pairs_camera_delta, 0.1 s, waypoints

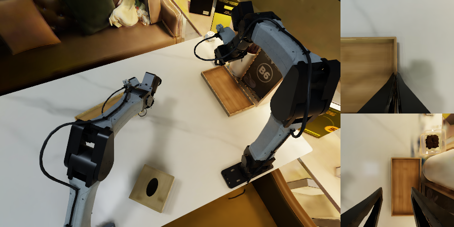R 215 -220 732, -15 13 98, 91 -36 18, 54. L -153 -59 820, -34 -7 94, 83 -49 27, 5. Camera 710, 0 -48 -88

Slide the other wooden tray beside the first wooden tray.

R: position x=+0 y=+0 z=+0 rotation rx=-0.4 ry=+0.1 rz=+0.2 grip=+1 | L: position x=+14 y=+2 z=-3 rotation rx=-0.5 ry=+0.6 rz=+0.0 grip=-5
